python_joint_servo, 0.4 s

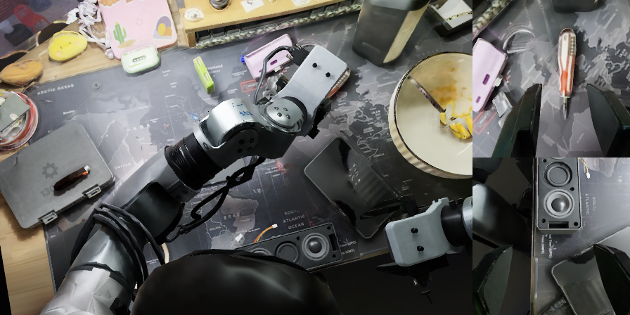R joints -19 -85 30 -9 26 -23 71, 150 -169 98, -23 60 -76, 93 36 0, 63. L joints -64 8 -35 17 -62 59 35, 353 -72 72, 56 -38 -73, -53 -84 3, 37. Camera 120 16 727, 19 2 -98, 13 -99 0
right.servo_j([-0.332, -1.485, 0.520, -0.160, 0.450, -0.403, 1.247])
right.gripper.move(0.063)
left.servo_j([-1.119, 0.135, -0.611, 0.299, -1.074, 1.032, 0.615])
left.gripper.move(0.037)

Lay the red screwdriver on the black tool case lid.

left.servo_j([-1.159, 0.086, -0.666, 0.394, -1.002, 0.949, 0.561])
left.gripper.move(0.038)
